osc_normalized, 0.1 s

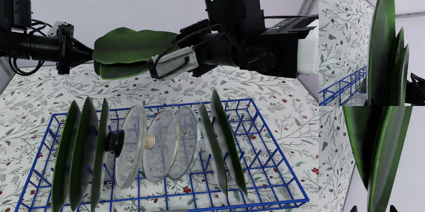R 461 -72 232, 79 44 -43, 34 27 90, 35. L 500 142 206, 31 -87 -39, 2 -40 92, 2. Camera 37 -11 486, 69 -1 -73, -6 -100 -3

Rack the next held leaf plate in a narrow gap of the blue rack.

[-0.005, -0.001, 0.006, 0.000, 0.000, 0.000, 0.51, 0.000, 0.000, 0.000, 0.000, 0.000, 0.000, 1.00]
